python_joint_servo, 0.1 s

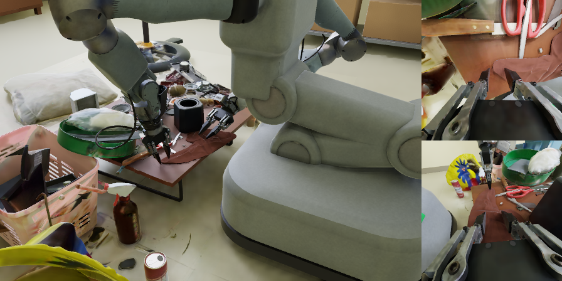R joints -100 64 16 108 -5 9 -44, 191 10 33, 29 87 -41, 95 -32 0, 37. L joints -30 -33 114 -118 -120 23 -24, 247 187 16, -5 -24 -97, -34 -91 24, 33. Camera -356 1030 709, 39 -76 -52, -89 -46 0
right.servo_j([-1.739, 1.110, 0.280, 1.883, -0.090, 0.164, -0.772])
right.gripper.move(0.037)
left.servo_j([-0.527, -0.575, 1.995, -2.057, -2.097, 0.406, -0.414])
left.gripper.move(0.033)

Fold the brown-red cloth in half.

right.gripper.move(0.036)
left.servo_j([-0.525, -0.576, 1.995, -2.056, -2.099, 0.405, -0.416])
left.gripper.move(0.028)
